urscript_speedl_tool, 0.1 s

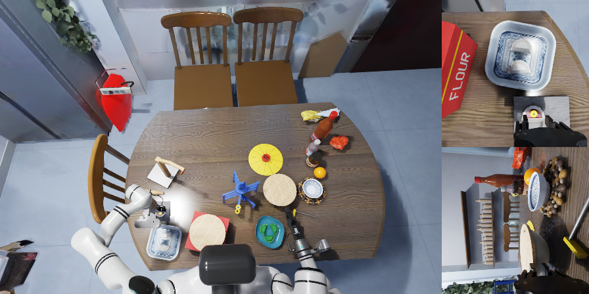R 288 1236 230, -26 11 96, 3 99 -11, 18. L -316 1238 232, 0 100 0, -100 0 -1, 39. Camera 1302, -2 91 41, 100 2 0

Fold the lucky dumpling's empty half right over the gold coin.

speedl(in_tool([0.000, 0.000, 0.000, 0.00, 0.00, 0.00]), a=5) # right
rq_move(185) # right
speedl(in_tool([-0.011, -0.001, -0.024, 0.01, 0.01, 0.62]), a=5) # left
rq_move(1) # left
